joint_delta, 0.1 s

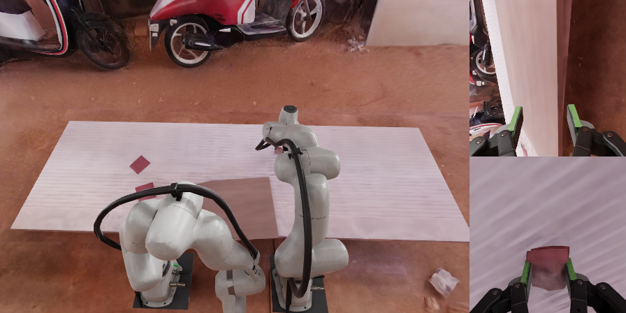R joints 9 38 -9 -98 8 135 27, 671 -290 55, -1 0 -100, -48 -88 0, 45. L joints -62 22 -40 -151 74 103 -79, 110 -20 51, 86 6 -50, -50 -4 -87, 60. Camera -195 -36 1254, 56 1 -83, 3 -100 0

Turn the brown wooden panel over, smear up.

R462450511425484532371460 L492568535518544491456501
